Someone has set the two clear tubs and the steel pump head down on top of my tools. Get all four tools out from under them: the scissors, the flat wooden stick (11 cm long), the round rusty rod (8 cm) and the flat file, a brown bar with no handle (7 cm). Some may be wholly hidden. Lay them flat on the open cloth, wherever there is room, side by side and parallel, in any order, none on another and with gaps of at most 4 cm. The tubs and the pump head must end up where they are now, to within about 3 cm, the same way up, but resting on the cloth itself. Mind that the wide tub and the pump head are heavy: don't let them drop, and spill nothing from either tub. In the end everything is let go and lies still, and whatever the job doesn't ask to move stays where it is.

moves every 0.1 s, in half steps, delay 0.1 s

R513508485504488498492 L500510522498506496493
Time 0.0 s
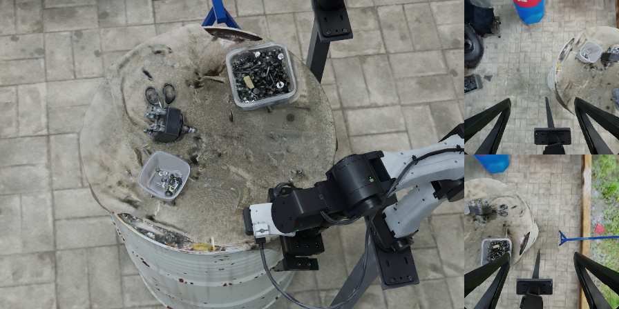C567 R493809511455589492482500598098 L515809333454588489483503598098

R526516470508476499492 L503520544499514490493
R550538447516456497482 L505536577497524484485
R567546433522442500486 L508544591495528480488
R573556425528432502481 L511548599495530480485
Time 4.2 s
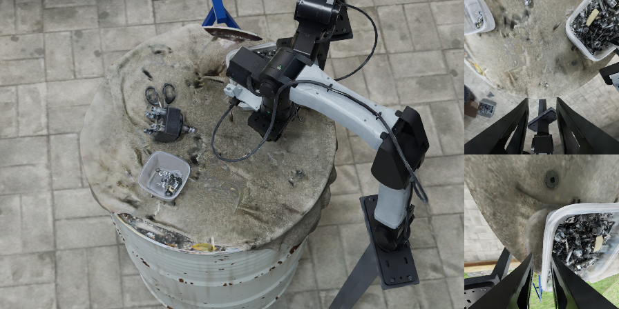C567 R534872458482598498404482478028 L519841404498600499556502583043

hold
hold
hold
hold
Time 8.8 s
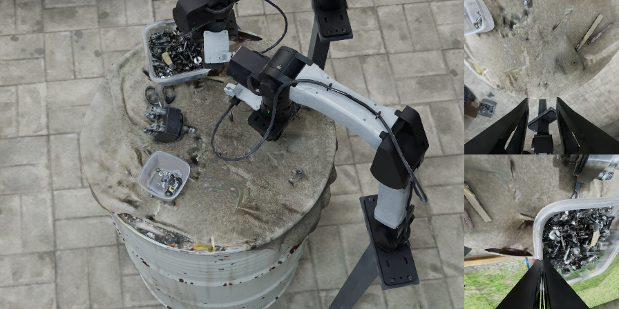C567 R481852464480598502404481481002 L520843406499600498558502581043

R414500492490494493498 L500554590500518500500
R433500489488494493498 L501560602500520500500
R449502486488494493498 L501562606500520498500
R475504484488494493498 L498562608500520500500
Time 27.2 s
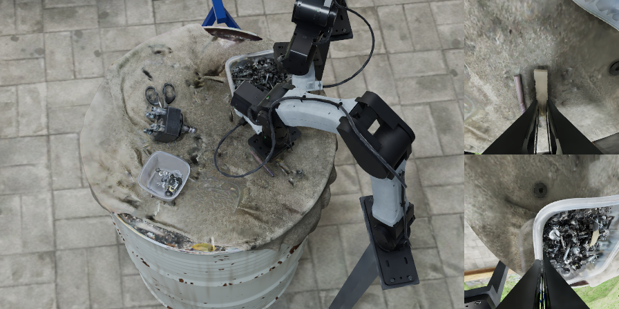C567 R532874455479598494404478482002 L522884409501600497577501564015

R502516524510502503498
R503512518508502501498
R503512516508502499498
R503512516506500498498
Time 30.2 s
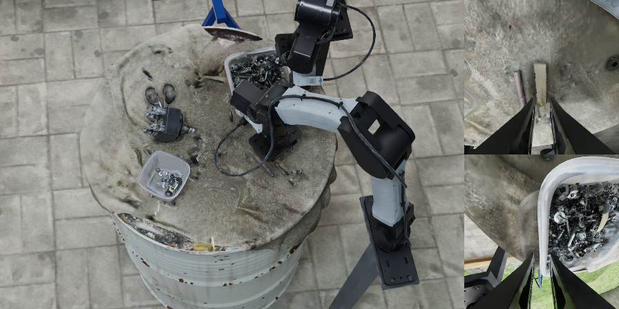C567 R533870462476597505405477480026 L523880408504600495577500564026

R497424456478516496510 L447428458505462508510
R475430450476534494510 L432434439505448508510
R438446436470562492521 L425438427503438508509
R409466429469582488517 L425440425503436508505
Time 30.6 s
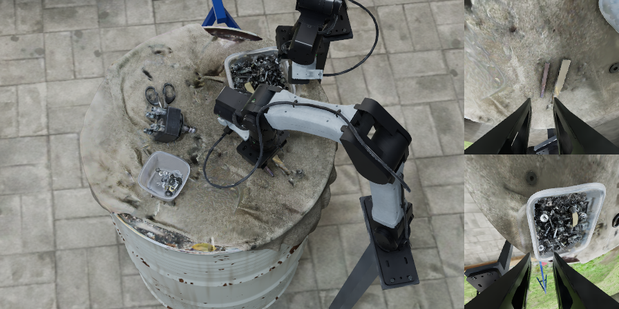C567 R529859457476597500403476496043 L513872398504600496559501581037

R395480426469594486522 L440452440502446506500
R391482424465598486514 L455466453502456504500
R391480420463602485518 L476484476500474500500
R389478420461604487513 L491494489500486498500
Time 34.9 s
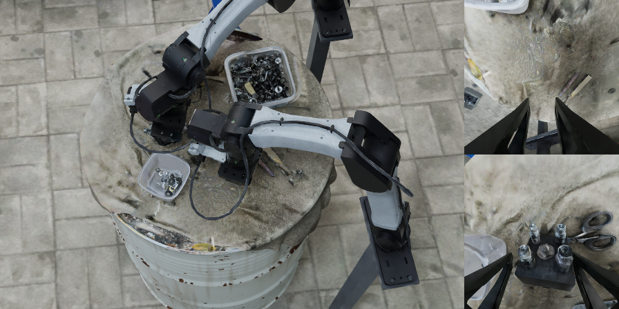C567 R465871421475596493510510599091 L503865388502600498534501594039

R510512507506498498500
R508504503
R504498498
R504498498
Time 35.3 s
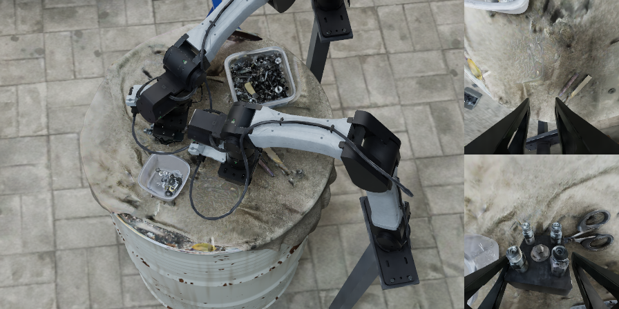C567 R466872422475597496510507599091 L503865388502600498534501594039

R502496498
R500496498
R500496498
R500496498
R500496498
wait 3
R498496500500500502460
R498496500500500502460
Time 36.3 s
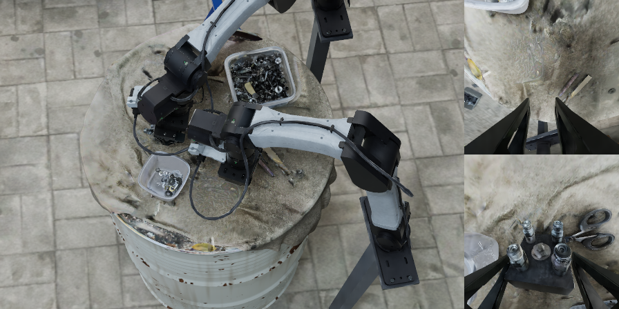C567 R466872422475597496509507599071 L503865388502600498534501594039

R500496500500500500460
R500498500500500500460
R498496500498500502460
R498480500
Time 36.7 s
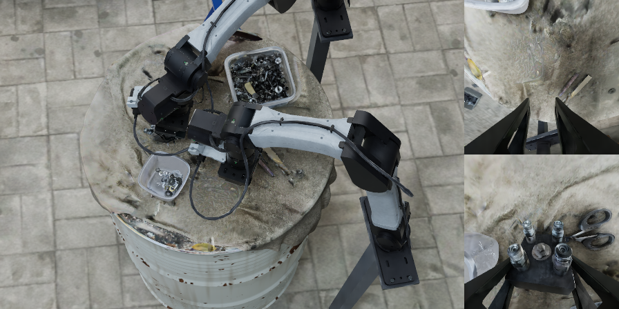C567 R466872422475597496509507599071 L503865388502600498534501594039

R500466502
R498446500
R496426498498502502490
R487412491494502506460
R477396482487502511460
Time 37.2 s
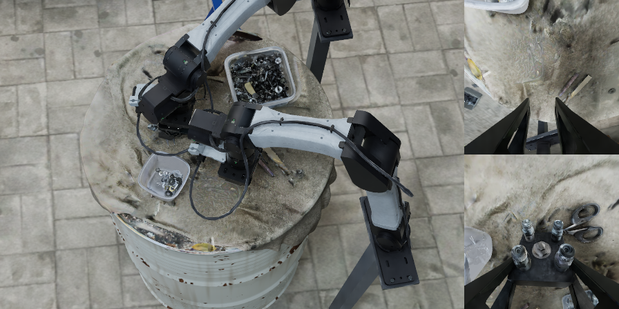C567 R470871425483599503508498600067 L503865388502600498534501594039

R470396476483502517460
R466400472478502523490
R464404473478502525490
R467408478478504523490
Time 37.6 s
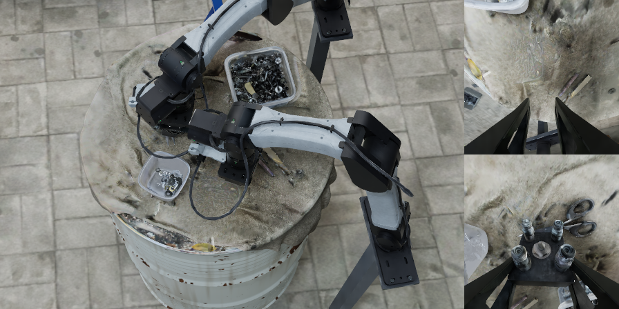C567 R470870425486599505508496600067 L503865388502600498534501594039

R467408478478504523490
R469410480480502523490
R471416482481502521490
R479428488485502517490
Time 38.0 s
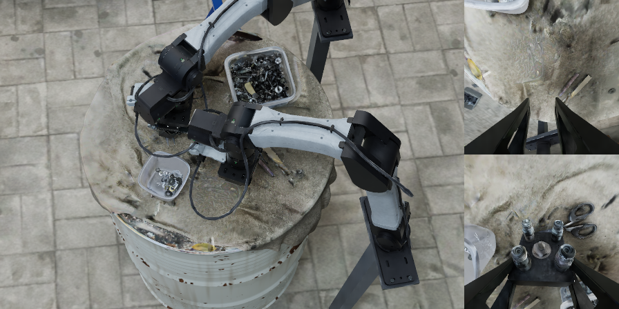C567 R469867423483598502508500600067 L503865388502600498534501594039

R484438493489502515490
R490444495491502513490
R490448495491502511490
R492454499493502510490
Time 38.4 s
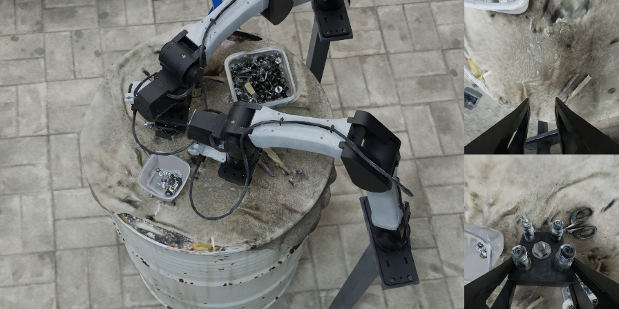C567 R467863422480598499509503600067 L503865388502600498534501594039

R494470500495500508490
R498488502
R500508502
R504520504504500496490
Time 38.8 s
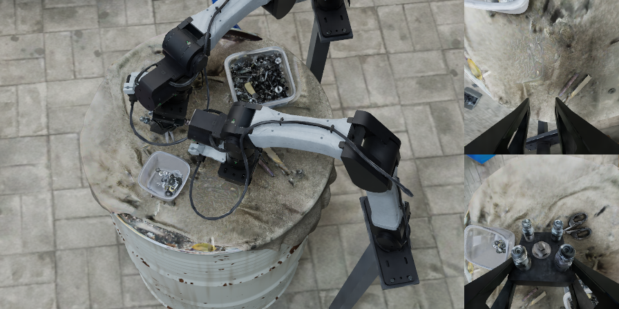C567 R466856421474596495509508599067 L503865388502600498534501594039

R504524504504500494490
R504524504504500494490
R504524502504500494490
R506524502504500494490
R504522502504500494490
R504522502504500494490
R502520500
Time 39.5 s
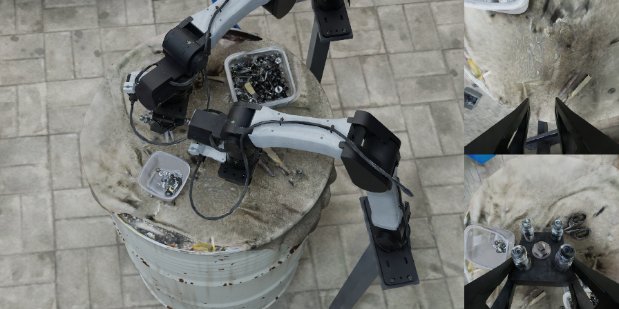C567 R467856422475597496509507599067 L503865388502600498534501594039

R500518498
R498518496
R498518496
R498516496
R498506496
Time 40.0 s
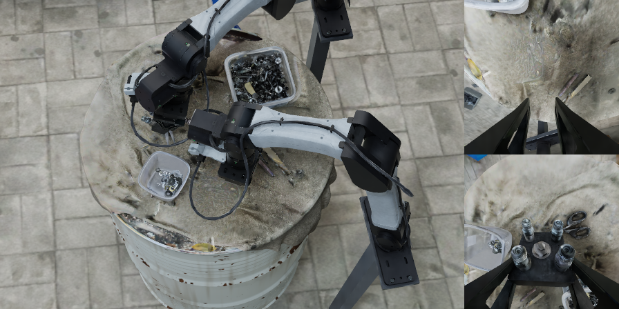C567 R467859422477597498509505599067 L503865388502600498534501594039

R498492496
R498484496
R498486496
R500490498
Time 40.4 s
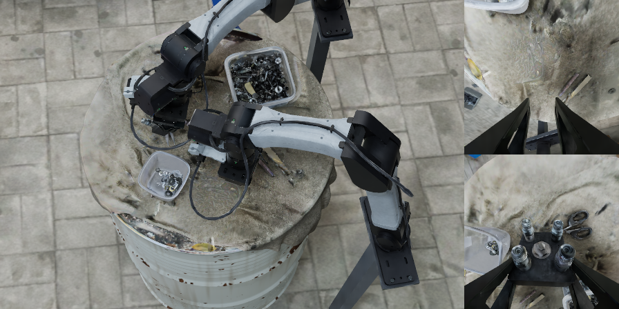C567 R467860422477597497509505599067 L503865388502600498534501594039

R500492498
R500492500
R500492500
R500494500
R507472517
R512452533
R524448560
R532444586
R535442607498500506490 L487502515502508504500
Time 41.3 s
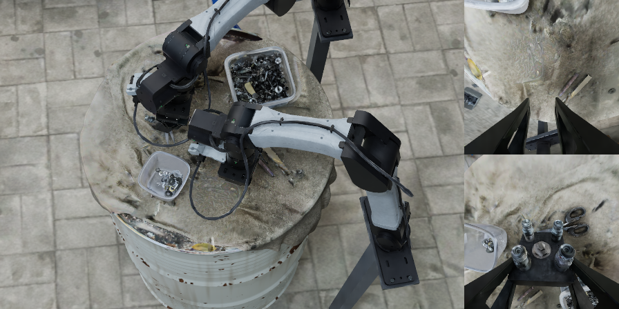C567 R470859426479598498510504599067 L503865388502600498534501594039

R534446617498498506490 L472504530506518506500
R536460617 L450508555511536511500
R538476615 L430510577515550517500
R542488609 L425510597519562517500
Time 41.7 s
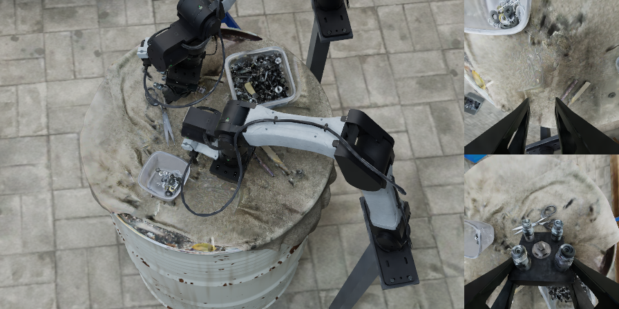C567 R475851444476597496511507599067 L495866393496600501543501590039

R545492605 L426510605521570517500
R545496599 L424510607523572518500
R541498595500494500490 L426510609523574518500
R535506577500494500490 L426510613525574520500
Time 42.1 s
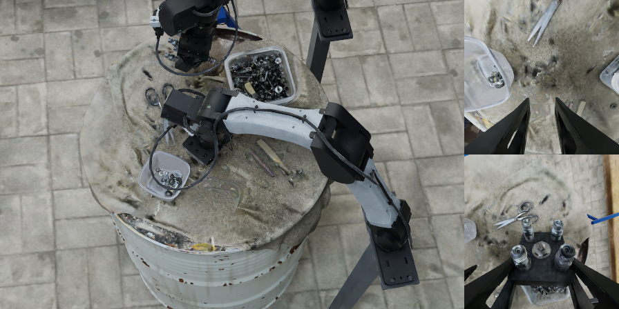C567 R481849460475597496512507599067 L481868408489599513569499572039

R530516560500494498490 L426510615525576520500
R522520534500492498490 L432510612523574520500
R517522517500492496490 L438508606523572518500
R513518509500494494490 L458508589519562513500
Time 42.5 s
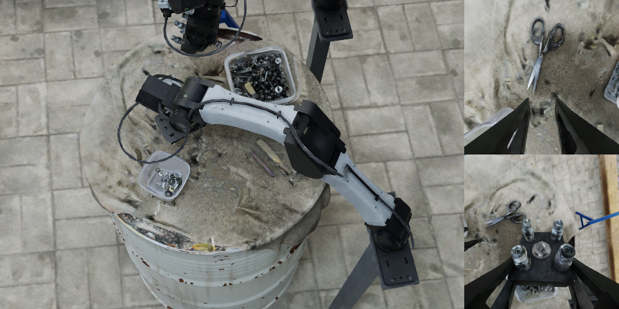C567 R483849467474597496510507599067 L465869426485595529590501543039

R512516507500496496490 L469506576517552513500
R512514507 L490502553511536509500
R511514509 L503500538510524505500
R509512509 L512498529506516500500
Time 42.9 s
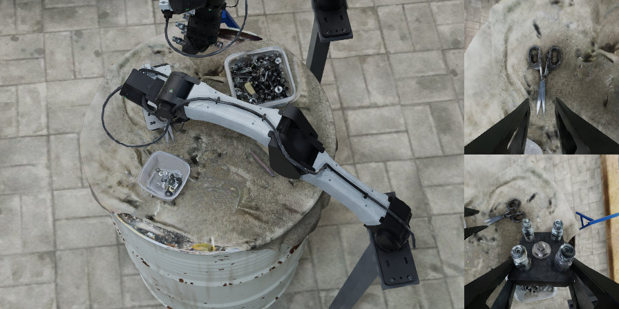C567 R484850467475597496509507599067 L462870431485593535595504530039

R506508506 L512498525506512498500
L510502523506510498500
L510506523504508498500
L511506519504506498500
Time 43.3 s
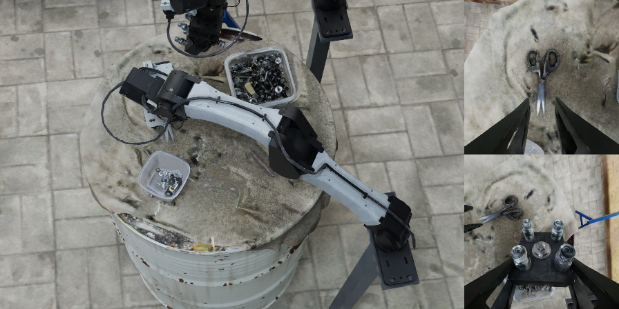C567 R484851468476597496509506599067 L463869433487592536596503527039

L507504513
L504502506
L502504498
L502504496
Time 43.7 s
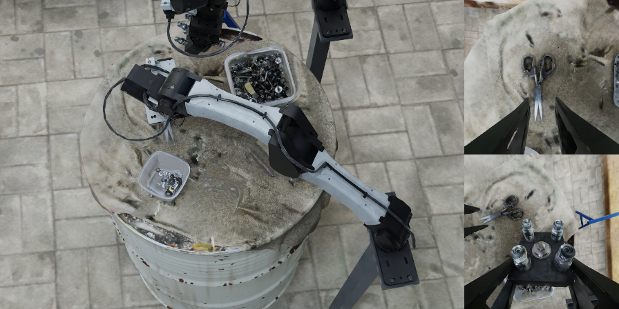C567 R484851468476597496509507599067 L463869435487592538597503525039

L502502496
hold
L498494498
L498492498
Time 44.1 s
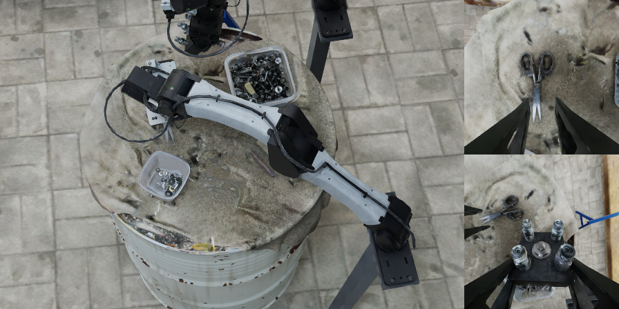C567 R484851468476597496509507599067 L464871435488592538597502525039

L496490498
L498492498
L498490498
L498492498
L488508503
L477524508
L475540510
L484568505498498498500
L492574501
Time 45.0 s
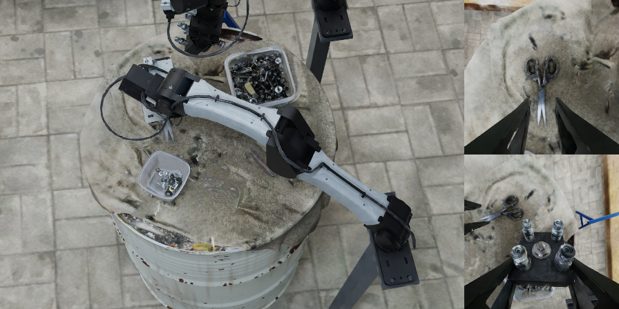C567 R484851468476597496509507599067 L460872437484590540597506525039

L502572496494500494500
L504566494494500494500
L504562494494498494500
L504550494496498494500
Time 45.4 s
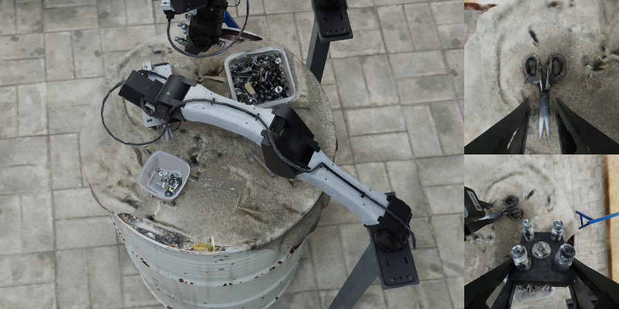C567 R484851468476597496509507599067 L460879437485591539597505525039

L504538494496500496500
L504528496
L502524496
L502520496
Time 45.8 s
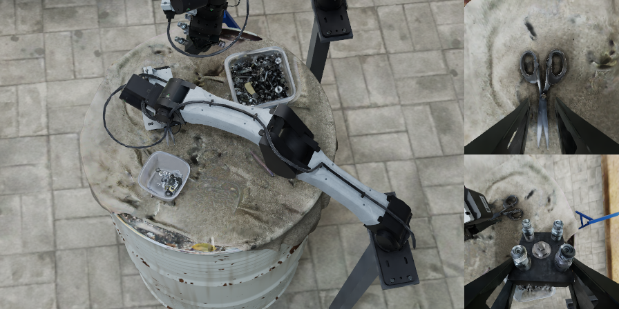C567 R484851468476597496509507599067 L460881436486591539597504525040

L502520496
L502520496
L500516496
L500514498
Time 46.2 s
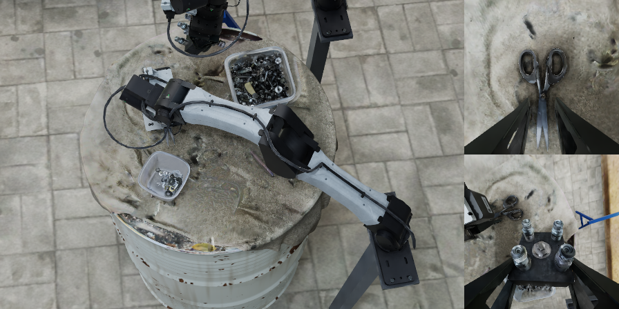C567 R484851468476597496509507599067 L460882436486591539597504525040

L500512498
L500510498
L498506498
L498506498
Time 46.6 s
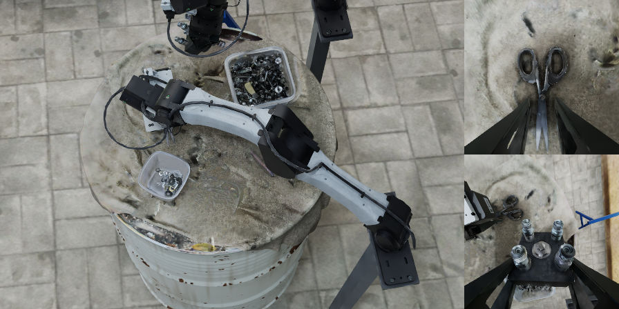C567 R484851468476597496509507599067 L460882436486591538597504525040

L498506498
L498506498
L498506498
L500506498
L500504498
L500504498
L500506498
L500504498
L500504498498498498460
L502504500498498498460
L504504500500498498485
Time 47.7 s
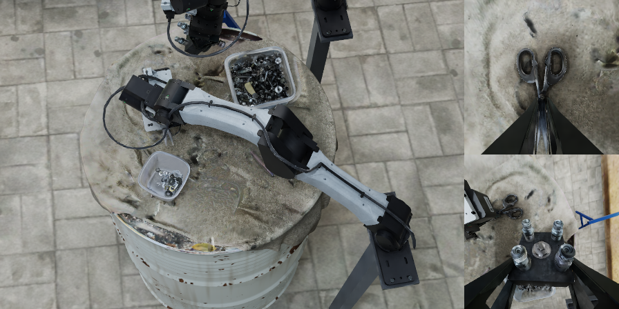C567 R484851468476597496509507599067 L460882436486591538597505525013

L504504498498498498488
L504506498498498498488
L504504498500498498488
L498452504504500502490
L489398509507500509490
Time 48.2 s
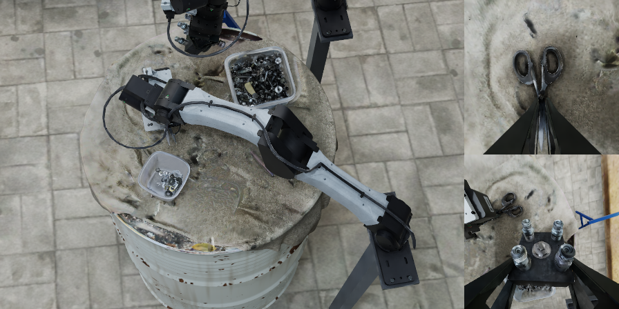C567 R484851468476597496509507599067 L460882436486592538597504525013

L483400511507498513490
L473410518513500519490
L483432515511500515490
L487438515511502513490
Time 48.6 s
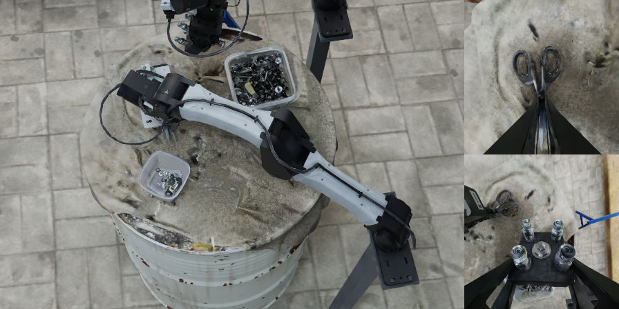C567 R484851468476597496509507599067 L459877435486592536596504526013

L515420493509496511490
L538398473509488509490
R495502486 L572394443508480507490
R490506473 L577384433511474515490
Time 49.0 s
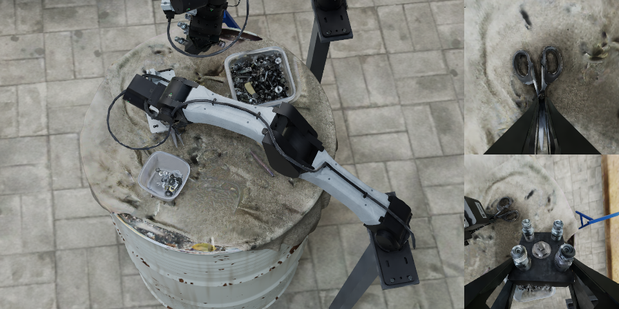C567 R484851468476597496509507599067 L467878431487593534595502530013

R480510446 L584406420511470513490
R469514426498500500490 L587436410507468509490
R461516403 L587458406506466504490
R457510395 L589464410504466504490
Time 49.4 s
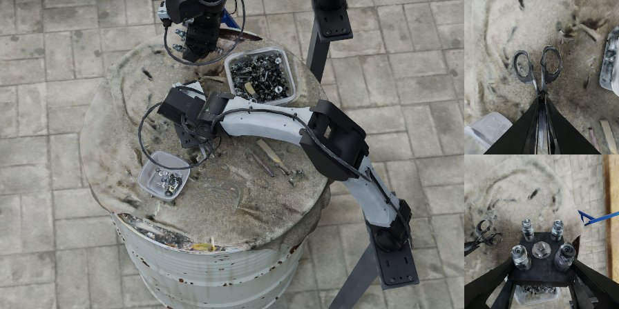C567 R482854461478597496509506599067 L483873417481593532590503544013

R457506395496500504490 L586462414506468506490
R457506399496500506490 L582460414505468508490
R463508405 L574476419505470510490
R464510407 L565494426505472510490
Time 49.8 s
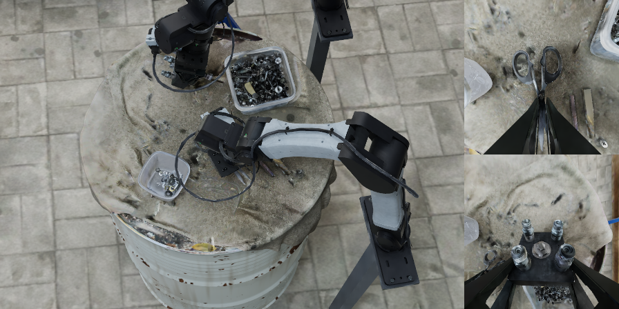C567 R476856446477597493507509599067 L499874402477593528581503558013

R466510409 L539512453505480508490
R466508411 L516524475505488508490
R466508413 L498520494505494508490
R468508418500502506490 L496518498504496506490
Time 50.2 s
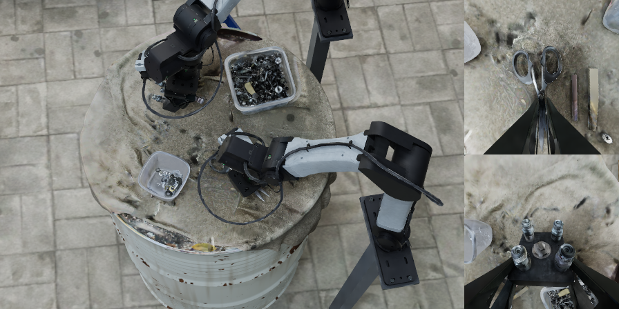C567 R471860433478597494507508599067 L504880396473593527577504564013

R473520430500502506490 L496508498504498504490
R478534444500502506490
R488544465 L496490498
R492550477502500506490 L496490498
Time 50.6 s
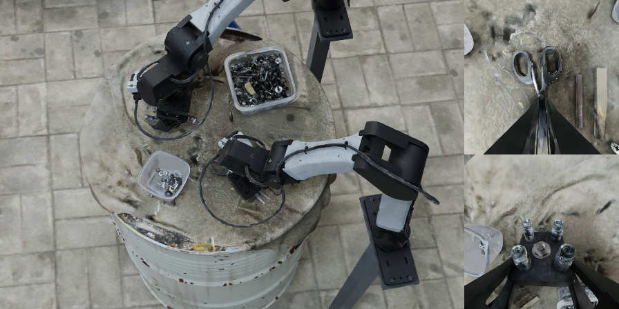C567 R467866425478597493508509599067 L504882395473593526576504565013

R497544486 L496490498
R508546497506500502490 L498490500
R514544501508500499490 L498490500
R510538499506500500490 L500490500
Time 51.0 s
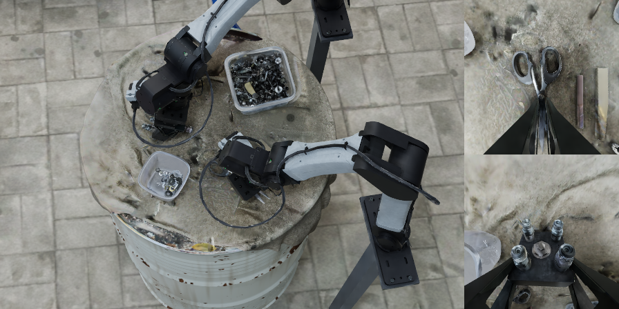C567 R466872424476597492508511599067 L504882395472592527576504565012

R506524494 L500490500
R508524495 L498492502
R508524495 L498492504
R508524495 L498492504
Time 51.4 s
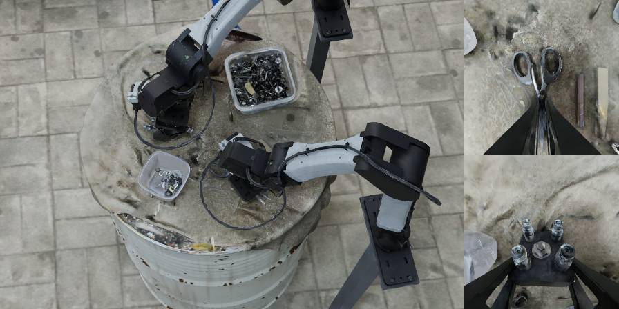C567 R466872424475597492508510599067 L504882395472592527575504566012

R508524495 L498492504
R508522495 L498494504
R508522497 L498496504
R508522497 L500498504
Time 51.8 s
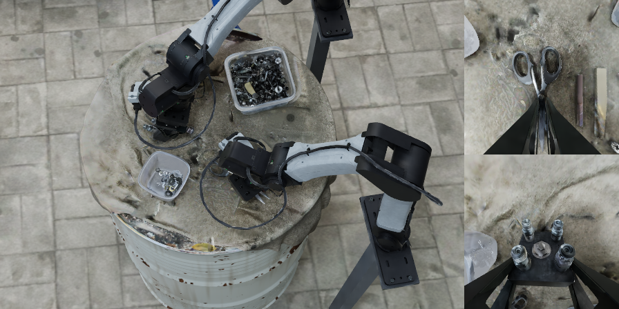C567 R466872424474596492508510599067 L504881395471592527575504566012

R506522496 L500498504
R506522496 L498498502
R506522496
R506520496
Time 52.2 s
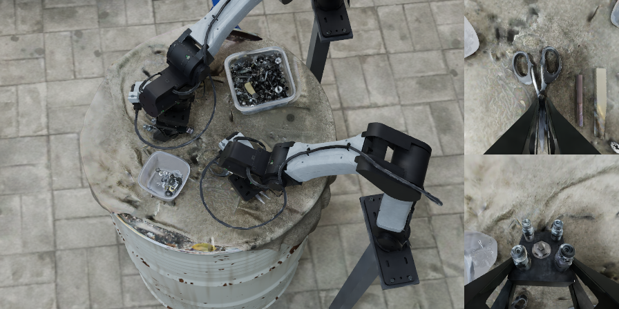C567 R466872424474596492508510599067 L504881395471592528576504565012

R506520498
R506520498
R506520498
R506520498
R506520498
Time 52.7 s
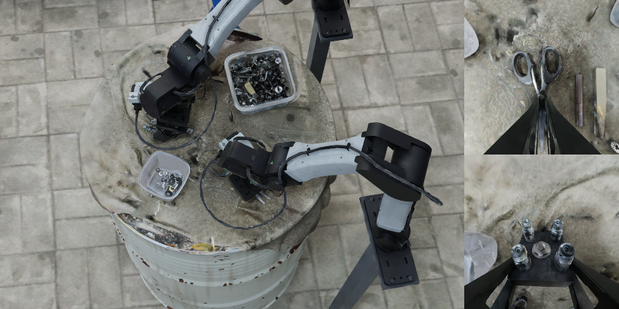C567 R466872424473596493508509599067 L504881395471592528576504565012

R506520498502500494490
R506520498
R506518498
R506518498
R506518498
R506518498
R506518498
R506516498
R506516498
R506516498
R506518498
R506518498
R506506498 L502500502500506500490
R506496498 L504500502500512500490
R504496498 L504500504500518500490
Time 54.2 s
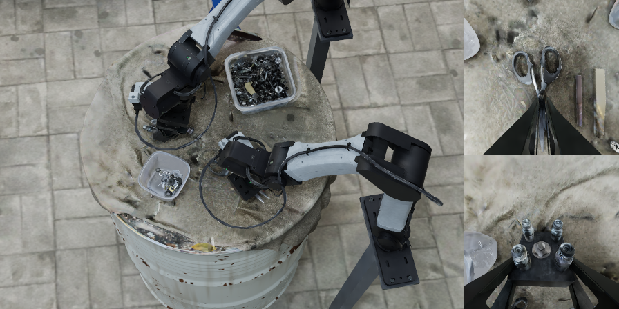C567 R466872423473596494508509599067 L504881395472592528577504563012

R504496498 L504500502500520500490
R504496498 L502500500500514500490
R504496500 L500504500500508500490
R504496500 L500506498
